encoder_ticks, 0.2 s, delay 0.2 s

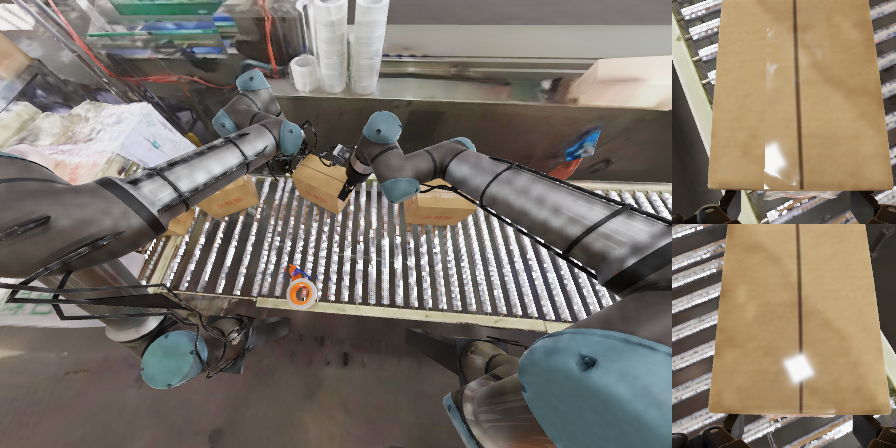R joints 116 -65 90 -127 -80 142, 542 36 143, 12 24 -96, 90 -43 0, 88. L joints 67 -62 83 -110 -105 -87, 634 229 137, -12 -24 -96, -90 43 1, 88. Camera 148 27 740, 39 6 -92, 8 -100 -4
3365,1312,3072,600,1132,3668,88,2815,1343,2992,797,850,1062,88

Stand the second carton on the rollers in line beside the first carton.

3326,1281,3109,604,1159,3570,88,2773,1313,3037,746,844,961,88
